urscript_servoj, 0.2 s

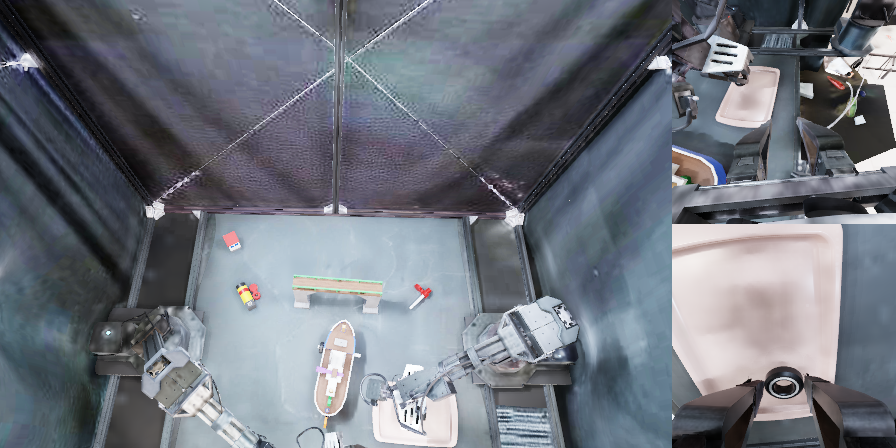R joints 23 6 31 9 66 29, -144 -228 49, -4 -28 -96, 99 -17 0, 31. L joints -39 34 -8 70 40 -95, -281 -90 104, 12 -84 -53, -99 -14 0, 39. Camera -222 6 1251, 44 0 -90, 2 -100 1
servoj([0.3927, 0.1014, 0.5335, 0.1642, 1.1591, 0.5061]) # right
rq_move(133) # right
servoj([-0.6745, 0.6013, -0.1327, 1.2249, 0.7035, -1.6577]) # left
rq_move(103) # left

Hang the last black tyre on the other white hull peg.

servoj([0.3941, 0.0903, 0.5206, 0.1605, 1.1619, 0.5152]) # right
rq_move(255) # right
rq_move(104) # left
